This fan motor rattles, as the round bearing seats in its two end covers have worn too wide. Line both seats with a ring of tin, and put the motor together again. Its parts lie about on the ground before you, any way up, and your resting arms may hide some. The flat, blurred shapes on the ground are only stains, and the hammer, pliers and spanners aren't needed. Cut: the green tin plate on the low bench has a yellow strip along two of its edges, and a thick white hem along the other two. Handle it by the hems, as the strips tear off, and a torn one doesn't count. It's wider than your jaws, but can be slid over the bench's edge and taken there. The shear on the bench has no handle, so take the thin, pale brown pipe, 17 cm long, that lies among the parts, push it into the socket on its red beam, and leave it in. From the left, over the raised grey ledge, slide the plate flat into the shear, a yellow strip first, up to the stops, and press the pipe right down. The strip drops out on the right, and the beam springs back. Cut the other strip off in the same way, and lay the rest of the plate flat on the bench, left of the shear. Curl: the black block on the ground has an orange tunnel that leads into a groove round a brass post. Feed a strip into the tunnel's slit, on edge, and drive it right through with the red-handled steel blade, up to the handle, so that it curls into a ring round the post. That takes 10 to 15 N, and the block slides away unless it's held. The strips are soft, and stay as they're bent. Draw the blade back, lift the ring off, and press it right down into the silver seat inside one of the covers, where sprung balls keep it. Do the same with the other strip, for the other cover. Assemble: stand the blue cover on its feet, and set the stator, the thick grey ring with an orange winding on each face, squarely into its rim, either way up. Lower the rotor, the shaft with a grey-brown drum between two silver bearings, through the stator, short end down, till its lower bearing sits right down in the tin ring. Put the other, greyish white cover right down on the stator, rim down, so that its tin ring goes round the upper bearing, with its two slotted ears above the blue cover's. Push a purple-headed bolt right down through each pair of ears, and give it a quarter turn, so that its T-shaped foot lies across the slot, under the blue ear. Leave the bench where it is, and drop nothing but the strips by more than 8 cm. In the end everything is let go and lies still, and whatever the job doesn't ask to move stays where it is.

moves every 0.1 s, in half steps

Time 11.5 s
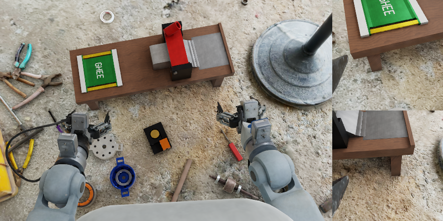C573 R552745332486556582598499517102e592687187 L441746324506560580600501492102e424688175

R476516492494498498490
R453534485488496497490
R439538482486494499493
R441538482486494497500
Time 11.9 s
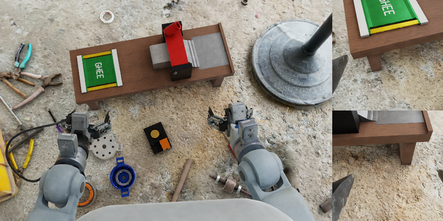C573 R544751328486563577598498520092e589689190 L441746324506560580600501492102e424688175

R441538482488494495500e496514528
R441536484488494497500e500514532
R441538482486492497500
R439538482486492497500
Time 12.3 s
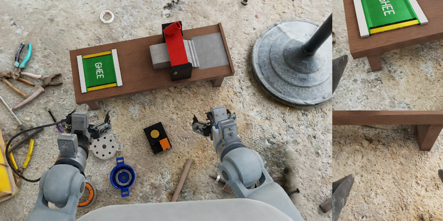C573 R532759324484570570597497525092e587692195 L441746324506560580600501492102e424688175

R441538482486494497500
R443538484486494497500e489518539
R441538484486494497500e510514555
R443538484488494495500
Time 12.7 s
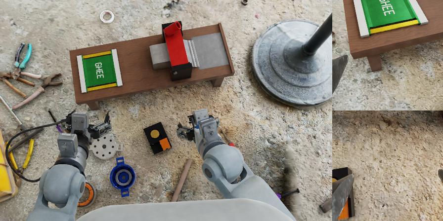C573 R521766320483577561596498528092e586696203 L441746324506560580600501492102e424688175

R441538484488492495500
R441540482486492495500e526506588
R445536484488492493500e512506583
R443536486488492493500
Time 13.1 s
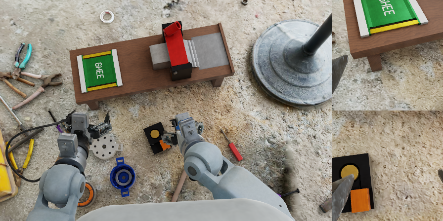C573 R509774316484583553594498533092e588697218 L441746324506560580600501492102e424688175

R443538484488492495500
R447534486488492497500
R469524492492496497500e496500552
R476516498496496496500
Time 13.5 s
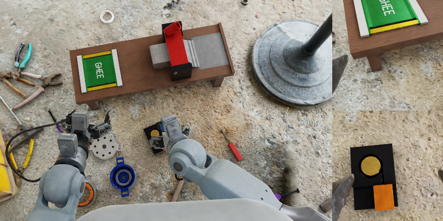C573 R500780313483587546593499536092e585698229 L441746324506560580600501492102e424688175

R474518494494496496500
R473518490494498498500
R478514494496498500500e499496540
R484514495496498500500e508492549
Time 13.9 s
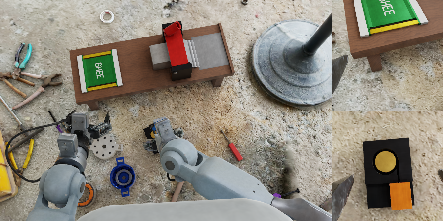C573 R495783311483589542593500538092e583699235 L441746324506560580600501492102e424688175

R492508503
R490508499498498498500
R488508495e499494536
R488508497496498498500e505490546
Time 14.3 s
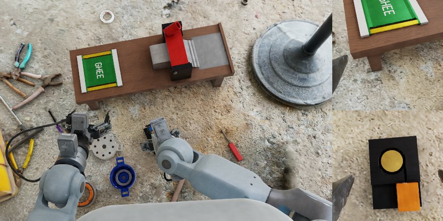C573 R493785310483590540592500539092e583698240 L441746324506560580600501492102e424688175

R492508501
R496504504
Re503496512
Re503496510
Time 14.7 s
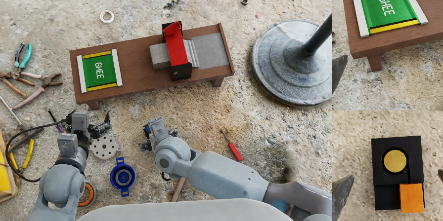C573 R492786310484591539592499539092e583697244 L441746324506560580600501492102e424688175

R502500504
hold
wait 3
R502516500
R502532500
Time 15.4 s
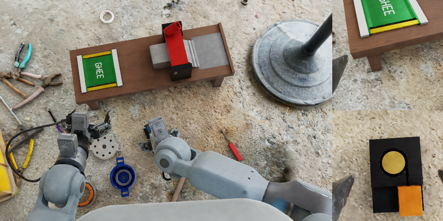C573 R492788311484590540592499539092e583697245 L441746324506560580600501492102e424688175

R502524498e506490531
R502522500e507486539
R504522506
R504526500
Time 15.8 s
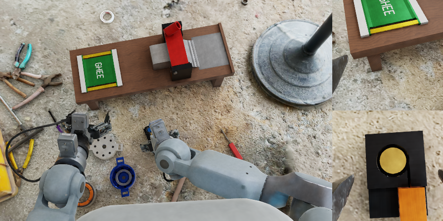C573 R492793311484591539592499539092e583695250 L441746324506560580600501492102e424688175

R502516498
R500512500e504488528
R498512500e504486534
R506514504
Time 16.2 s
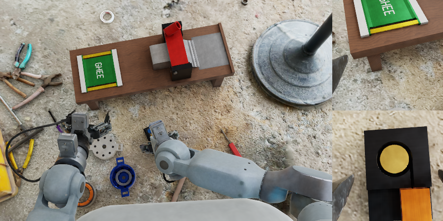C573 R492796311484590539592499539092e583694254 L441746324506560580600501492102e424688175

R504516500
R502516500
R498510500e499494516
R498504500e501492516
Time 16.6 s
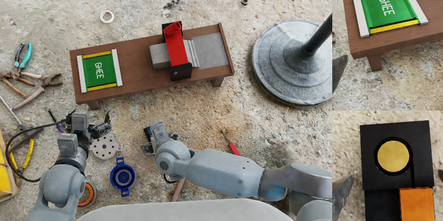C573 R492798310484591539592499539092e583693255 L441746324506560580600501492102e424688175

hold
R502502500500500500460
R502502500500500500460
R502500500500500500460
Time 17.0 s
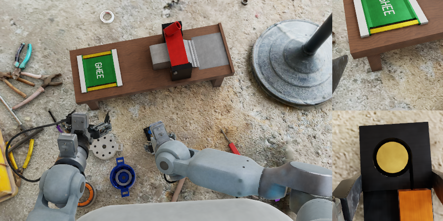C573 R493798311484590540592499540070e583693256 L441746324506560580600501492102e424688175

R500500500500500500460
R500500500500500500460
R500500500500500500460
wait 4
R500500500500484500490
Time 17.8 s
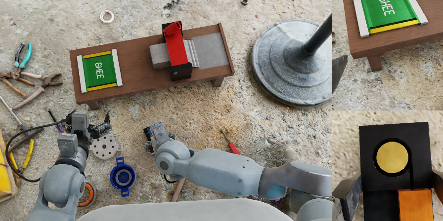C573 R492798311483590539591499542070e583692257 L441746324506560580600501492102e424688175

R500498498500468500490
R502498498500462500490
R502498500500462500490
R500498502500462500490e518456561
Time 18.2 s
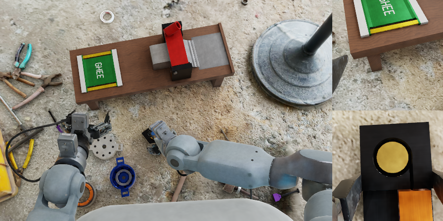C573 R493798310473591533577500564070e588687264 L441746324506560580600501492102e424688175

R500498502500462500490e513454565
R500498504500460498490
R502498504502462498490
R502498504502462500490
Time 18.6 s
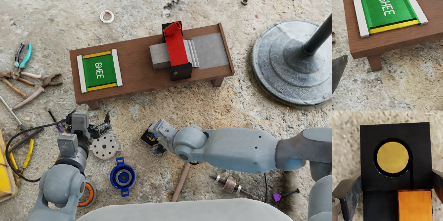C573 R493798310465591524555500583070e590678275 L441746324506560580600501492102e424688175

R502498504500462500490e496456554
R503498508500462498490e488456555
R501500508502462498490
R500500504502462500490
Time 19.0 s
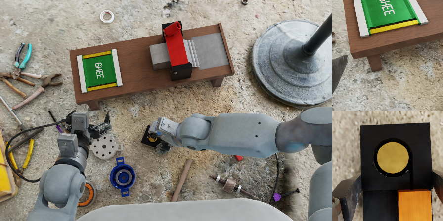C573 R493798310460591513530500595070e588671284 L441746324506560580600501492102e424688175

R502500504502462500490
R504500504502478500490
R502500506
R500500504
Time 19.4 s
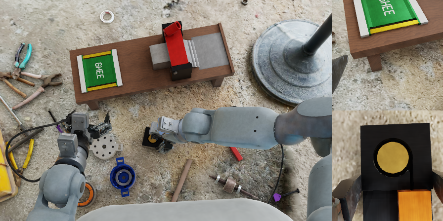C573 R493798310458590508517500599070e587668288 L441746324506560580600501492102e424688175

R502500504
R502500504
R502500504
R500500504
R500500504
R502500504
R502500504
R500500504
R500500504
R502500504
R502500504
R500500504
R500500504
R502500504
R502500504
R500500504
R500500504
R502500504
R502500504
R500500504
R500500504
R502500504
R502500504500500498518
R500500504500500498518
R500500504500502500515
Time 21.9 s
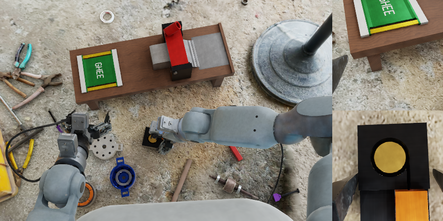C573 R493798311458591508517499599084e587668288 L441746324506560580600501492102e424688175

R500500500500500500505
hold
hold
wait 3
R500458496500500500460
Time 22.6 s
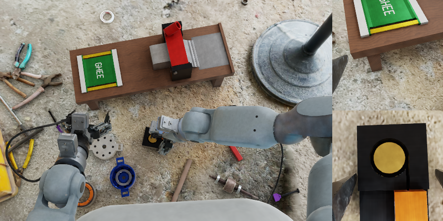C573 R494797311459591508517499599081e587667288 L441746324506560580600501492102e424688175

R502416494500498500460
R503428486500482504468
R499452480499466508475
R500470474499460510475
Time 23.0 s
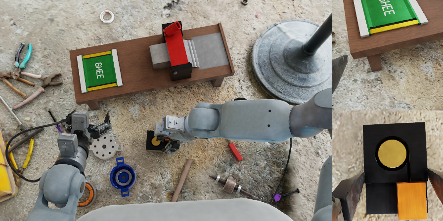C573 R498788306458591500500501600070e593659291 L441746324506560580600501492102e424688175

R510478475499462508475
R514484479500462506490
R514484479500462506490
R512486479500462506490
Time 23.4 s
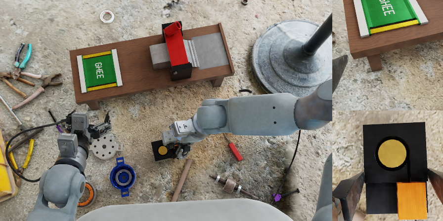C573 R504787300458590486472502596070e593653294 L441746324506560580600501492102e424688175

R510486477500462506490
R510488475499460508490
R510488475499460508490
R512488475498462506490
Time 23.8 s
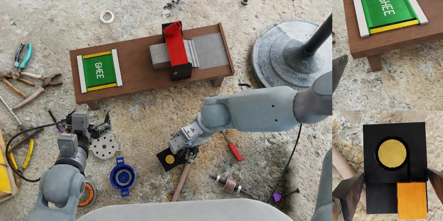C573 R509787294462589473445502584070e591650297 L441746324506560580600501492102e424688175

R512488473498462506490
R510488473500462506490e489496507
R512490471498462506490e490498505
R506490472497466508490
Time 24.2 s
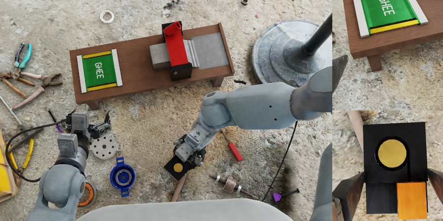C573 R514787288469587462424501565070e589649298 L441746324506560580600501492102e424688175

R502490476498470506490
R501488482498476504490
R495490492500488504490
R492490493500490506490
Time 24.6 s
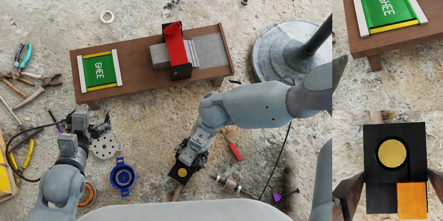C573 R517787285474587458416501554070e586648300 L441746324506560580600501492102e424688175

R495488490498486506490
R495490486498486504490
R495490488498486504490
R495490488498486504490
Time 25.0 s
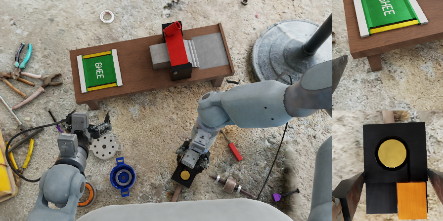C573 R519787282478586455411501545070e585648300 L441746324506560580600501492102e424688175

R493490489498488504490
R490490493498494504490
R488490497
R486490499
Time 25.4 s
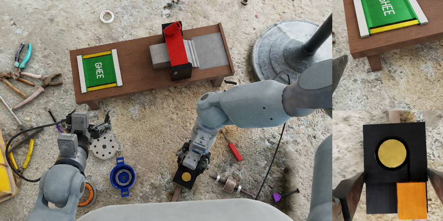C573 R519787281479586454409501542070e584647301 L441746324506560580600501492102e424688175

R486490499
R486490499
R488494499
R492496497
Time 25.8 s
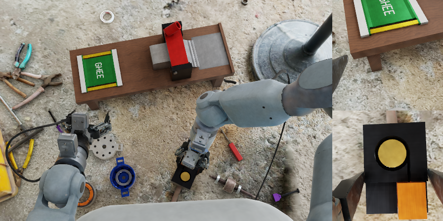C573 R518786282479586453409500542070e584647301 L441746324506560580600501492102e424688175

R496498498
R496498498
R496498498
R504498524
R513498547500502502490
R518502559
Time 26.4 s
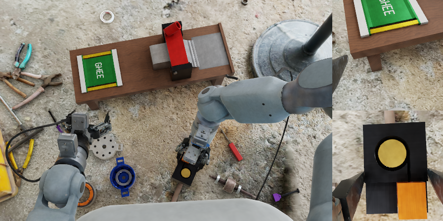C573 R519786286478585453409499542070e584647301 L441746324506560580600501492102e424688175

R513502539
R510500527502504498490
R506498525
R508500531
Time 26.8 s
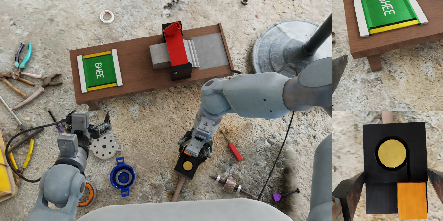C573 R521786291477586454410500543070e584647301 L441746324506560580600501492102e424688175

R508500531
R506500523
R505500518
R505500518e504508494
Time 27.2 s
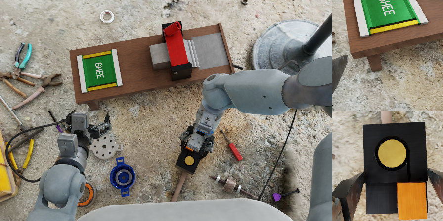C573 R522786295478586454410500543070e583647301 L441746324506560580600501492102e424688175

R505500518500502500490e506508494
R503500516
R505502510
R504502504
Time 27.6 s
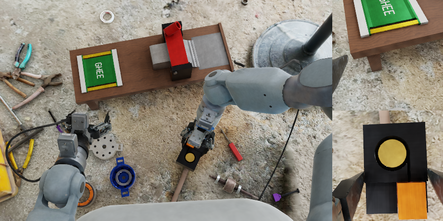C573 R523785298477586454410499544070e584648301 L441746324506560580600501492102e424688175

hold
hold
R510500527500502500490
R516500549500504500490
R520504560
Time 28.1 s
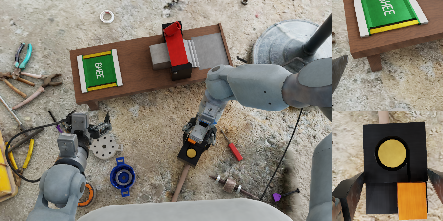C573 R525785303476585454411499545070e583648301 L441746324506560580600501492102e424688175

R513504539
R510502525
R508500525500502500490e502514494
R510502531e503514492
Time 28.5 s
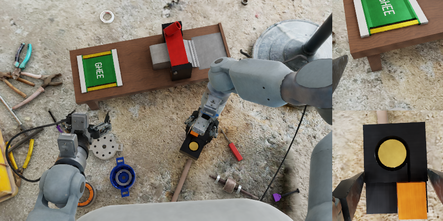C573 R526785308476586454411499545070e582650301 L441746324506560580600501492102e424688175

R508502529
R509502521500502500490
R507500519
R507500519
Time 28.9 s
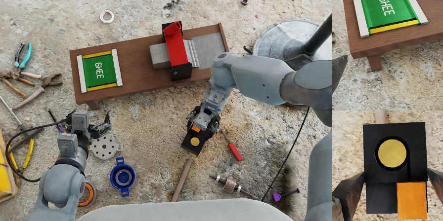C573 R528786312475585454411499546070e582651300 L441746324506560580600501492102e424688175

R507502519500502500490
R507502517
R505502512
R503500508e508506495
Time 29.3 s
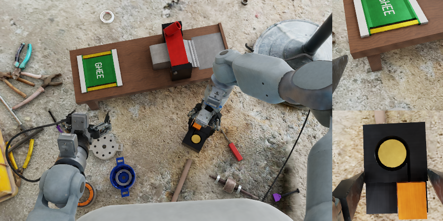C573 R528786314475585454411499546070e581652300 L441746324506560580600501492102e424688175

Re508506495
hold
R504502504
R504502502
R504500502
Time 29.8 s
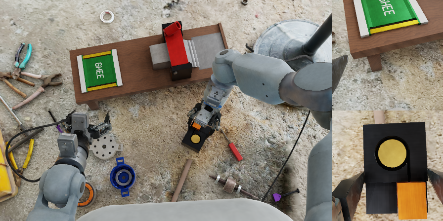C573 R528786314475585454412499547070e581653299 L441746324506560580600501492102e424688175

R504500502
R502500504
R502500504
R502500504
R510500527513502493490
R518500549525504486490
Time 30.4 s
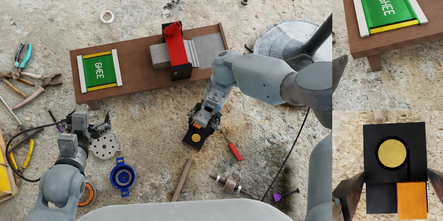C573 R529786317478589460412500548070e582651300 L441746324506560580600501492102e424688175

R513496537517502491490
R510494529515500493490
R512500529517500491490
R515496535517502491490
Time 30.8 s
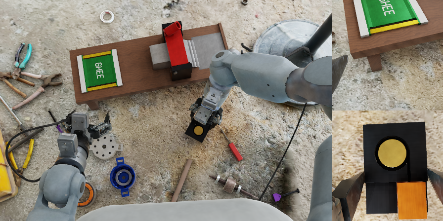C573 R532786323483594471412499548070e585647301 L441746324506560580600501492102e424688175

R510496525510502495490
R509498521508500495490
R509500521510500495490
R510498525510502495490
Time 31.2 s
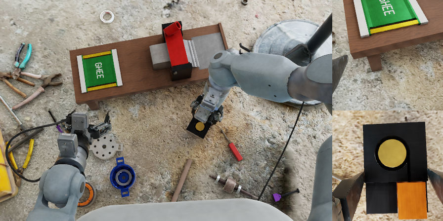C573 R533786327486596477413499549070e585646301 L441746324506560580600501492102e424688175

R508496523508502495490
R510498523508500495490
R510498523510500495490
R509498521510500495490
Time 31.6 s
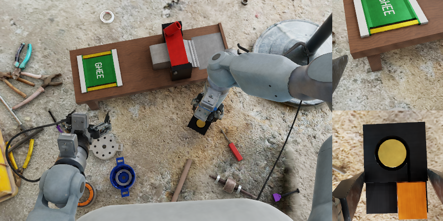C573 R534786329489598482413499549070e586644301 L441746324506560580600501492102e424688175

R507496515506500496490
R507498511e506504496
R507498511e506506496
R503500508
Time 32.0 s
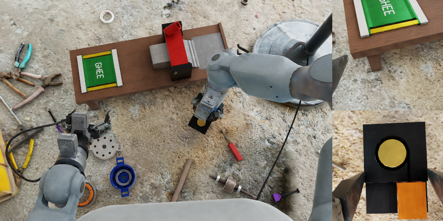C573 R534785330490598483413499549070e586644301 L441746324506560580600501492102e424688175

R503500508
R505500508
R505500508
R505500508
R514500533513502493490
R522498554523504486490
R515496539517502489490
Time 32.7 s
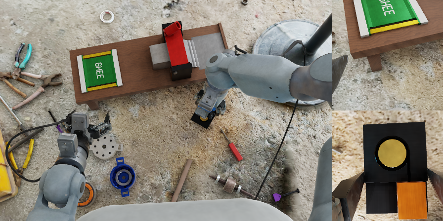C573 R537785336495600493414500551070e586644301 L441746324506560580600501492102e424688175

R510496531515500493490
R512498531517500491490
R515496537517502489490
R510496527511502493490
